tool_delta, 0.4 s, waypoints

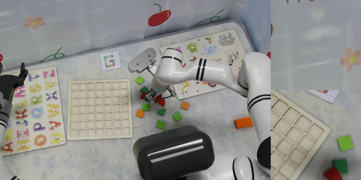R 65 1172 451, -9 99 10, 76 0 65, 41. L -378 991 473, -1 27 96, 100 1 1, 64. Camera 1212, 0 93 37, 100 0 0

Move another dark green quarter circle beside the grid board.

R553498523500500500501
